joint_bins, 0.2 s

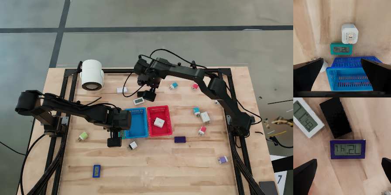R joints -27 137 118 -66 -1 -9, 219 -28 65, 3 10 -99, 95 -32 0, 79. L joints -2 95 58 -41 -1 -5, -11 139 67, 2 -20 -98, 100 4 1, 79. Camera -273 -5 1031, 42 1 -91, 0 -100 -1

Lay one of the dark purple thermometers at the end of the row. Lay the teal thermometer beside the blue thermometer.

128 131 125 134 128 128 255 128 132 124 137 128 125 254
